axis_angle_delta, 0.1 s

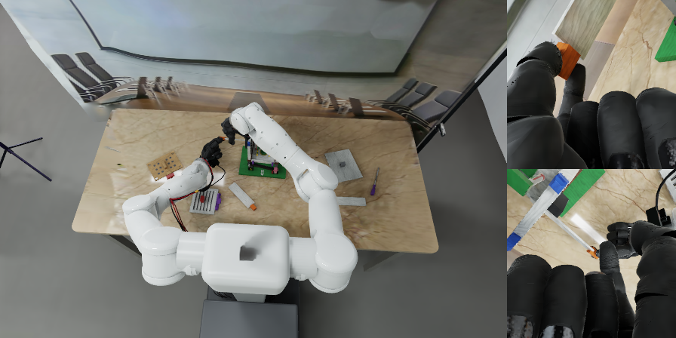R 518 98 260, -43 31 -85, -90 -18 39, 24, tips 8 -129 187, 11 -163 188, -3 -130 114, 11 -124 105, 25 -126 96. L 616 164 129, 67 -54 51, 59 -4 -81, 15, tips -9 144 198, -11 157 185, -25 138 99, -4 131 97, 12 130 94. Camera -166 -34 1308, 47 3 -88, 5 -100 -1

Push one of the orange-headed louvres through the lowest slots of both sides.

right position: 0.0 0.0 0.0; rotation: -0.94 0.08 0.33 0.1; gripper: 2.7; thumb: 0.0 0.0 0.0; index: 0.0 0.0 0.0; little: 0.0 0.0 0.0
left position: -0.1 -1.0 0.0; rotation: -0.21 0.28 -0.94 0.4; gripper: 0.0; thumb: -0.1 0.0 0.0; index: 0.0 0.0 0.0
